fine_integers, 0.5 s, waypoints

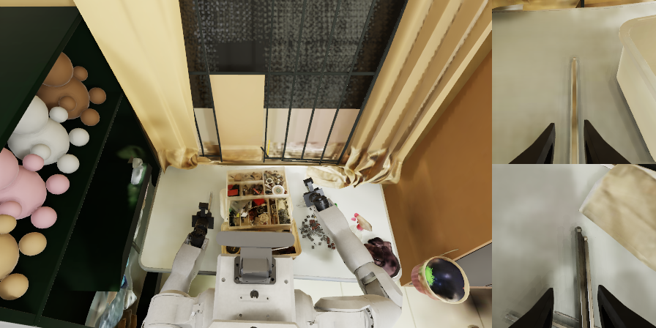R 656 -291 37, 68 7 -73, 31 -93 21, 36. L 528 240 82, 86 -1 -52, -6 -99 -9, 24. Camera -89 -1 1424, 56 3 -83, 2 -100 -2
65602,-29150,3717,27972,5740,11131,3616,52750,23982,8177,-26943,1530,-15196,2363

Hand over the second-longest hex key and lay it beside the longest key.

65640,-29334,3290,27940,5748,11146,3772,52743,23966,8175,-26947,1524,-15165,2422
